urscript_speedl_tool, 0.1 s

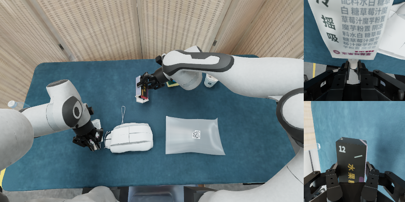R -57 765 416, -76 64 -13, 64 76 3, 49. L -268 769 119, 18 84 -51, 95 -1 32, 15. Camera 872, -2 92 40, 100 2 0

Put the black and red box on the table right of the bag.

speedl(in_tool([-0.071, 0.026, -0.152, -0.01, -0.05, -0.04]), a=5) # right
rq_move(109) # right
speedl(in_tool([-0.060, 0.215, 0.037, 0.24, 0.01, 0.29]), a=5) # left
rq_move(255) # left
